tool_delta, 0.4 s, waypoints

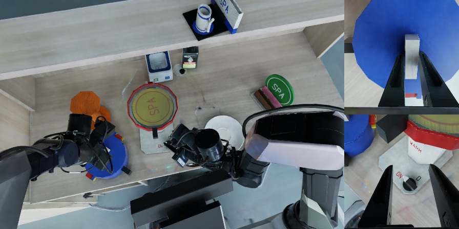R -3 647 170, -69 52 50, 59 1 81, 40. L -225 719 138, 12 98 18, 84 0 -55, 14. Camera 792, 0 93 36, 100 0 0

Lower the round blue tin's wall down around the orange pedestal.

R437366580505497496499 L500500500500500500486
